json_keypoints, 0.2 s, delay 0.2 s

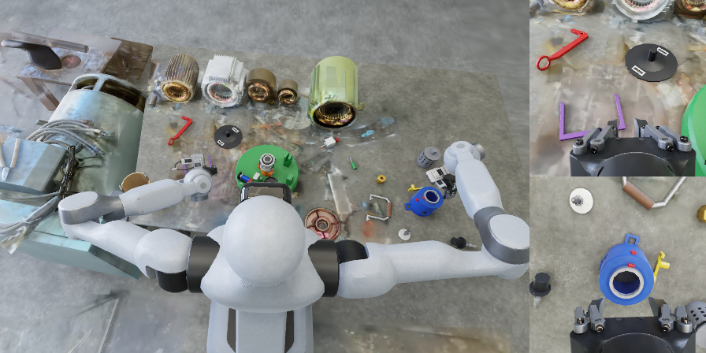R 381 -678 156, 9 -24 -97, 93 37 -1, 65. L 502 241 89, 66 4 -75, 10 -99 4, 23. Camera -170 2 1291, 46 0 -89, 2 -100 1
{"right": {"points": [370.0, -649.3, 271.9, 341.2, -693.5, 156.1, 419.9, -662.6, 155.6]}, "left": {"points": [423.1, 236.4, 179.5, 504.1, 219.5, 89.9, 499.6, 262.5, 88.1]}}

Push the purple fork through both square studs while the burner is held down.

{"right": {"points": [370.0, -649.5, 271.7, 340.7, -693.8, 156.0, 420.3, -662.7, 155.4]}, "left": {"points": [399.7, 261.4, 156.0, 467.4, 255.2, 54.8, 457.1, 296.7, 54.4]}}
